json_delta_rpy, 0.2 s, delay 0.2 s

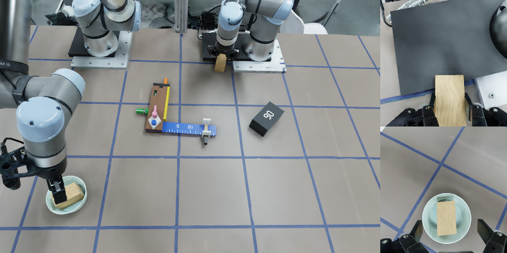R 696 -349 131, 16 -28 -95, -86 -51 0, 87. L 91 186 50, -33 7 -94, 21 98 0, 45. Camera 891 -2 803, -51 5 -86, 1 100 5

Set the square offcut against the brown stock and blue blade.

{"right": {"grip": 1.00}, "left": {"position": {"x": 0.1, "y": 0.0, "z": 3.2}, "grip": 0.05}}
